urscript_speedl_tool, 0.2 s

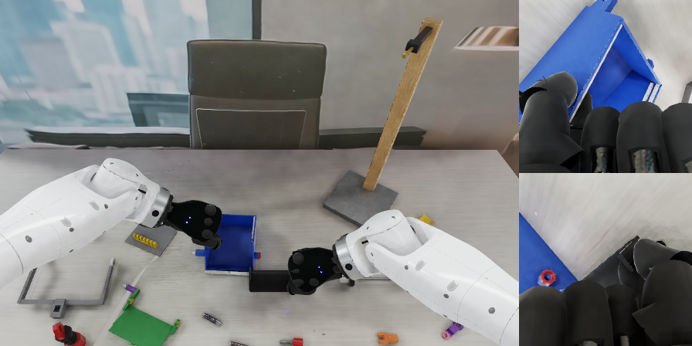R 97 682 317, 3 98 17, 100 -2 -5, 1, tips -7 -143 184, -2 -147 182, -19 -117 104, -8 -115 99, 5 -116 88. L -118 639 399, 0 98 18, 100 0 1, 4, tips -8 150 193, -7 157 185, -13 122 113, 1 121 103, 13 122 90. Camera 695, 0 73 69, 100 0 0

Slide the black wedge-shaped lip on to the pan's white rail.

speedl(in_tool([-0.009, -0.012, 0.000, -0.04, 0.02, 0.05]), a=5) # right
rq_move(255) # right
set_thumb([0.000, 0.000, 0.000]) # right
set_index([0.000, 0.000, 0.000]) # right
set_middle([0.000, 0.000, 0.000]) # right
set_ring([0.000, 0.000, 0.000]) # right
set_little([0.000, 0.000, 0.000]) # right
speedl(in_tool([0.000, 0.000, 0.000, 0.00, 0.00, 0.00]), a=5) # left
rq_move(255) # left
set_thumb([0.000, 0.000, 0.000]) # left
set_index([0.000, 0.000, 0.000]) # left
set_middle([0.000, 0.000, 0.000]) # left
set_ring([0.000, 0.000, 0.000]) # left
set_little([0.000, 0.000, 0.000]) # left
